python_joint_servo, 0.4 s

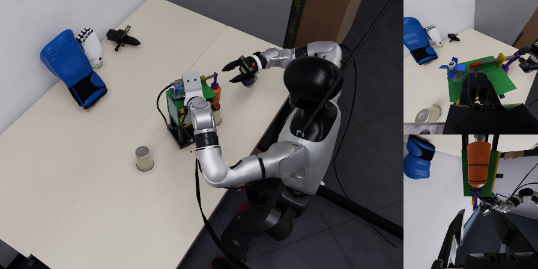R joints -40 -83 54 -7 -97 26 -37, 309 -107 219, 50 86 2, -86 50 0, 49. L joints -81 61 -39 -5 -94 54 6, 370 45 256, 63 -64 -45, -71 -70 0, 3. Camera -96 729 1237, 29 -48 -83, -85 -52 0
right.servo_j([-0.704, -1.447, 0.942, -0.123, -1.691, 0.450, -0.646])
right.gripper.move(0.049)
left.servo_j([-1.410, 1.073, -0.672, -0.091, -1.648, 0.944, 0.107])
left.gripper.move(0.003)

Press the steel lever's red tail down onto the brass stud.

right.gripper.move(0.050)
left.servo_j([-1.159, 1.284, -0.433, -0.308, -1.685, 0.857, 0.012])
left.gripper.move(0.017)
